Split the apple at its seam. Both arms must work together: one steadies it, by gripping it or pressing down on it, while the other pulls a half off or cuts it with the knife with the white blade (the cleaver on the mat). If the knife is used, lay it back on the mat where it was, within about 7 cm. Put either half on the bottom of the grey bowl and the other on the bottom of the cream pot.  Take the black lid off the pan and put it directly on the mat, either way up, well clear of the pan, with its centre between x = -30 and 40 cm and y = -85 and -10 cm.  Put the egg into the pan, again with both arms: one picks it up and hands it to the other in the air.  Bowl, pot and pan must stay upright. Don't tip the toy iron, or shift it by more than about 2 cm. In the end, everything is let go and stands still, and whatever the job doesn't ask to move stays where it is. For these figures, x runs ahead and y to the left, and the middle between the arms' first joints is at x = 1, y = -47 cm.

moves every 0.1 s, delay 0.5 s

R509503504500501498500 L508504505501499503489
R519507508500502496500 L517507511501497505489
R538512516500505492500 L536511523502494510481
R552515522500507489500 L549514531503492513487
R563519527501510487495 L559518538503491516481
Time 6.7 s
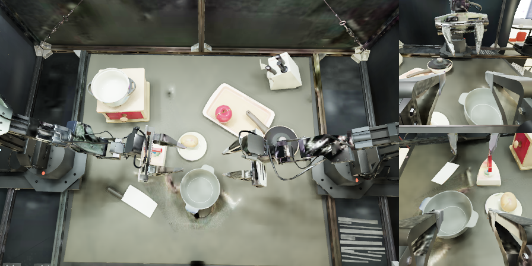C573 R516709288414551499497492400055 L493703292598513488512505599055

R567522528500511486495 L562520540503491517487
R568524528501512486495 L563519541502491518482
R569525527501513485500 L563518541502492517489
R567524525501513485500 L563517540501493517495
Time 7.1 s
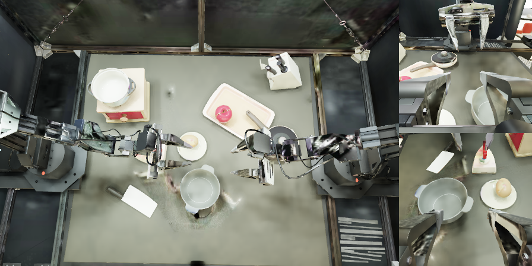C573 R525713291418557502493493400055 L500708297597524492507504600036

R566524525500513486500 L564515540500493517500
R551519520500511489500 L562513540499493516500
R538515514499510491500 L560511537499494515500
R520509505499504494500 L547504529498496510500
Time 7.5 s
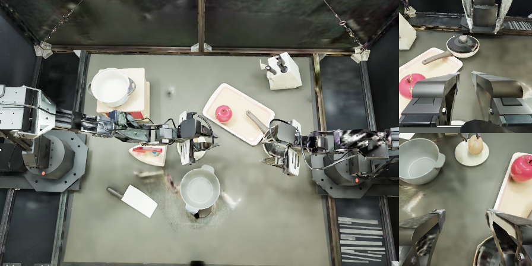C573 R548720301430570512479496402049 L521719311589546504495501600013

R509504502499502497500 L536497521499497506500
R502502500 L522489511
L513484503
L508480500501501497500
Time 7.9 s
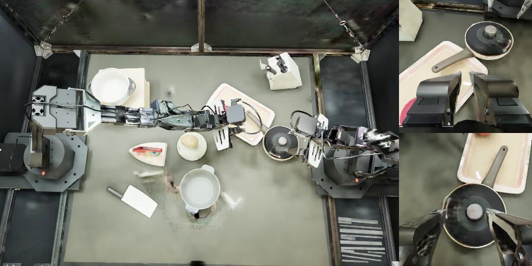C573 R569727310443579523465502407049 L542731325574566511486499599010

L507480500501501496500
L507480500501500496500
L506480500501500496500
L506481499501500496500
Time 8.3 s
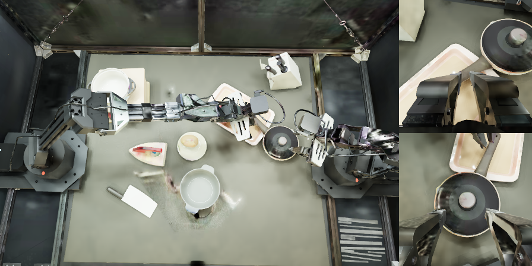C573 R572729310446581524462502407049 L551737332566574513482499598010

L504485499
L503486499
L502489500
L501492500
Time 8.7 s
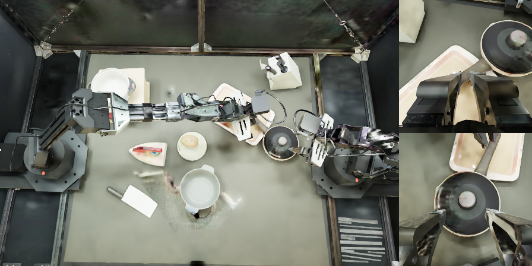C573 R572729310446581524462502407049 L552736332566574513482499598010

L500497499
L500499499
hold
hold
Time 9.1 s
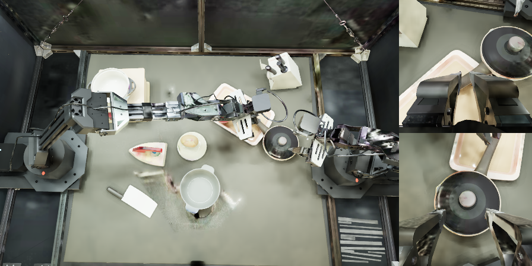C573 R572729310447581524462502407049 L553733333567573514482498598010

hold
R496507503 L501504498
R492513505501500500500 L503507498
R489519507 L505512497499501501500
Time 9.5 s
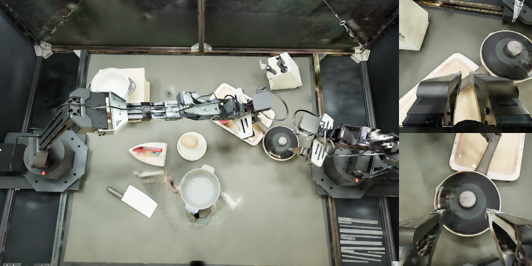C573 R572729310447581524462502407049 L553732333568572514482498598010

R488522507502500499500 L507519496
R490519505 L506525496
R492514503 L505526496
R496507501 L505522495
R499503500 L503521495
R500502500500499501462 L502517496
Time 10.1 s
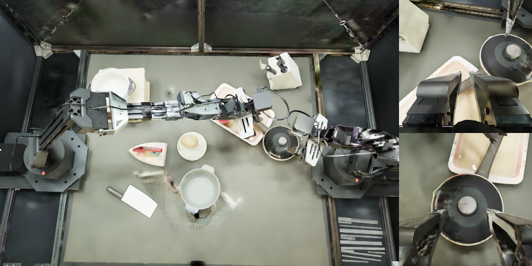C573 R569734312447581524462503407049 L554731333569571514481499598010

R500501500500499501462 L501515497
R501501501500501500475 L500513498
R501500501500501500485 L500513498
R501500501500500500485 L500513498
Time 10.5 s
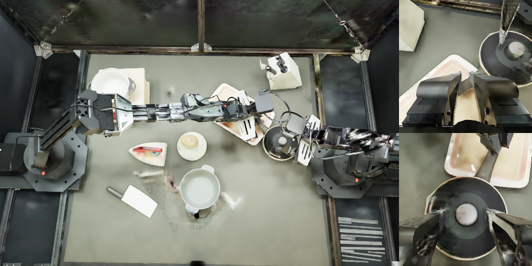C573 R566738313447581525462504408049 L556735332569571513482500598010

R501501500500500500485 L499513498
L499509498
L500505498
R498495501 L500503499
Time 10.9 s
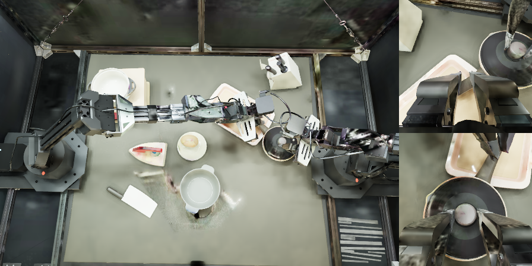C573 R566739313447581525462504407026 L557736332569571513482499598010

R495491502 L500502499
R491479504
R487469505
R488467505
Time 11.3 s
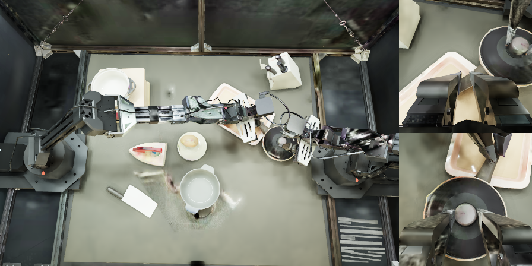C573 R566739313447581525463504407026 L556738331568572513482499598010

R491472503
R494481502
R494488501
R494491501
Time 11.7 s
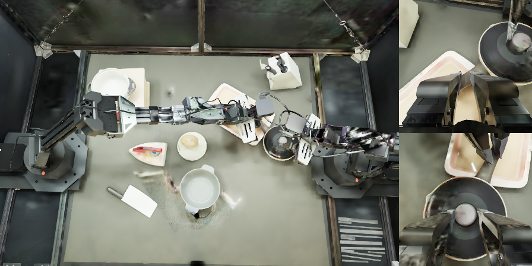C573 R566736313449582524462504408026 L557739331568572513482499598010

R494492501
R494492501
R494492501
R496495501
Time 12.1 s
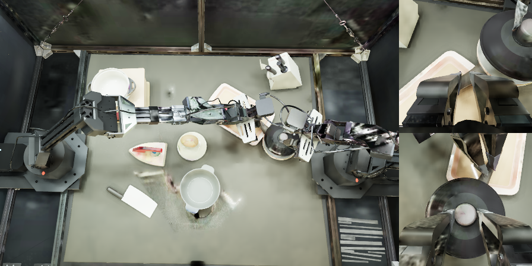C573 R565730314449582524462503408026 L557739331568572513482499598010

R497496501
R498498500
hold
hold
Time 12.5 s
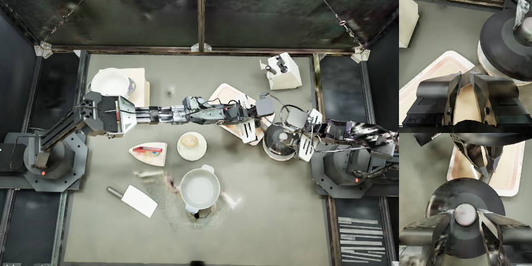C573 R564729314448582525462504408026 L557739331568572513482499598010

hold
hold
hold
hold
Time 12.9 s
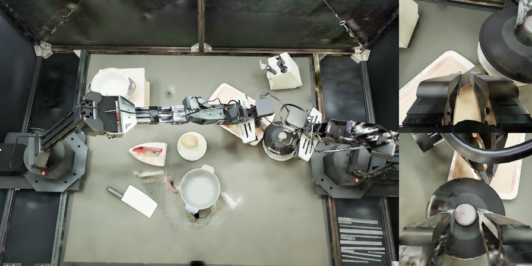C573 R564728314447581525462504407026 L557739331568572513482499598010

hold
R496502490500494500490 L495491499499500500511
R492503479500489500490 L491483498499500500511
R489507461499480500490 L472468495500502503518
R489511449499474499490 L457455492501505504512
R494515437499469499490 L441462489502508507518
R501519431499466498490 L430476487502510509513
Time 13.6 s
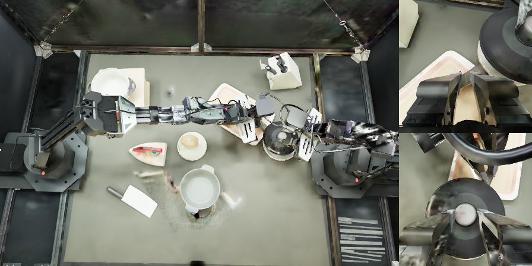C573 R563728314447581524463504407026 L556739331568572512482500598012

R510520428499464498490 L424492487501510511519
R517521430499465498490 L423500488500510511513
R525522436500467498490 L422507489499510510507
R530523442500469498490 L421509490498510510500
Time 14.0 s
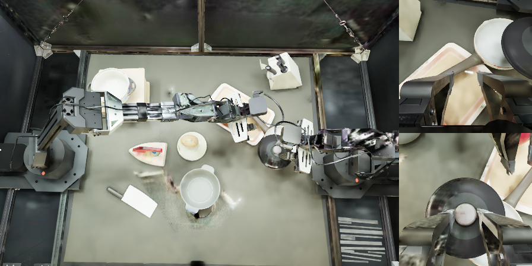C573 R558728300441580510487503401026 L546731328564576510486499599033

R527524460501477498490 L424511490498509509500
R522524475501484498490 L426512490498509508500
R514522491501493498490 L441512492498507507500
R509520500 L455510495497505505500
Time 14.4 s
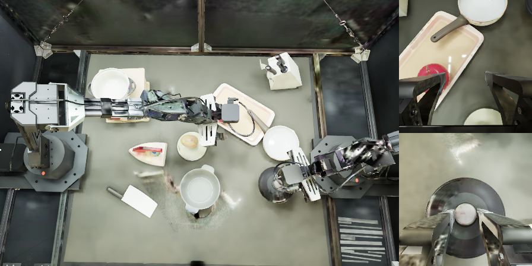C573 R560733274442580483530502405026 L521728321556583502501496600054

R507515504 L473509498498502504500
R506510505 L486506501
R506508505501500498529 L492506501
R506507504501500498529 L494506502
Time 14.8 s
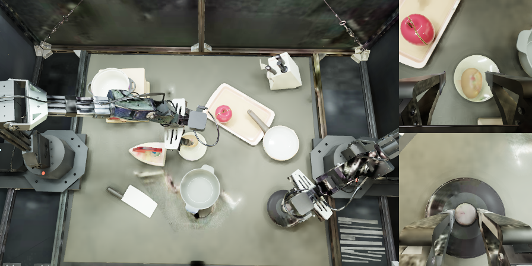C573 R567739259449580468555502416026 L497731316547588494515498599054

R506507505501501498521 L494505502
R507506505 L494505502
R506496504 L495504503
R505485503 L498502502
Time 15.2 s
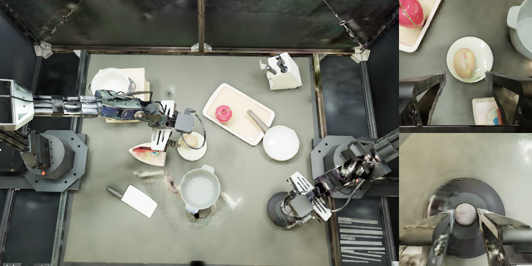C573 R568742258449580468556502417029 L489732315545589491519500598054

R495475515500506500500
R484468525500512502500
R478474528499516502500
R478482525499515501500
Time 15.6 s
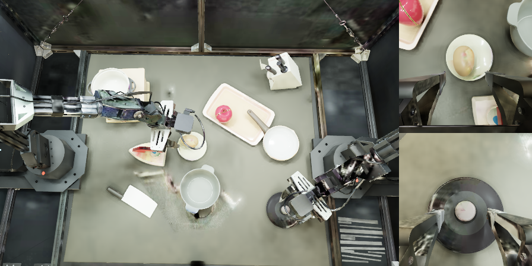C573 R569743259450581468555502417053 L488733315544589491518501598054

R486491514499509501500
R491494506499504501500
R495495500
R495495499
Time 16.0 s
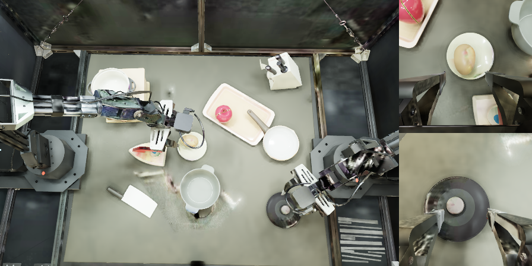C573 R568737265448581473548501412053 L488733315544590491518501598054

R495495499
R496496499
R498497500
hold
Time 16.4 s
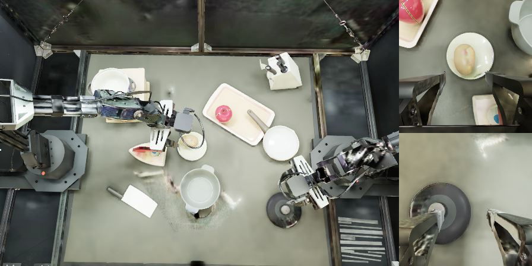C573 R564734270446581478539501408053 L488733315544590491518501598054

hold
hold
hold
hold
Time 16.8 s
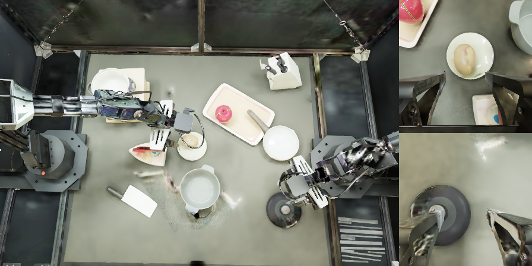C573 R564734270445581478539501408053 L488733315544590491518501598054

hold
L505508499
L511515499500500499500
L517522498
L520525498
L519519497
L516513496
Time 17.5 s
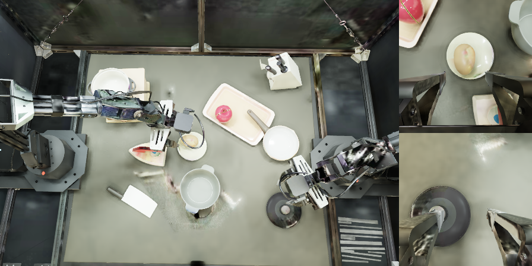C573 R563733270445581478539501408053 L488733315543590491518501598054

L512505496
L509501496
L507498497500500498494
L507496497501500497494
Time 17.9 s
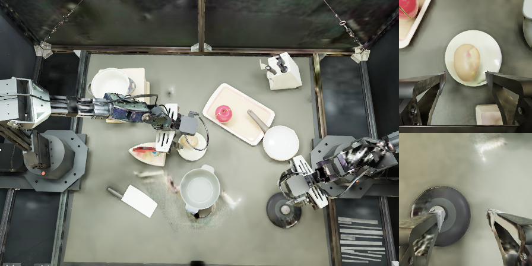C573 R563733270445581478539501408053 L491742316543590491518501598054

R491497506499504504500 L507496497501501498488
R483494513498508507500 L505497497500501498488
R467488528496516515500 L504498497500501499488
R456484538496522520500 L503498499500500499488
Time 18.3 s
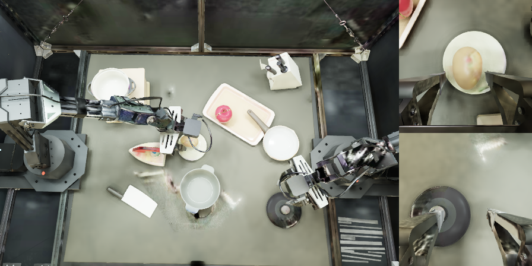C573 R563733270445581478539501408053 L493745316543590491517501599053

R449482547496527524500 L504489498500500499488
R447482548497527525500 L505480498500500499494
R447482548499526525500 L520463492499502498494
R448481548501525524500 L534451488499504497494
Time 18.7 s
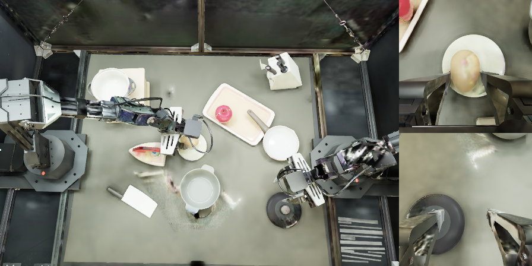C573 R559731273438576480532501405053 L494745315544589491518501598040

R458482538503520519500 L544446482500504497504
R470486529504515514500 L547448479500504497500
R485492515503508508500 L538462481501503498500
R494496505502503504500 L527473486501503499500
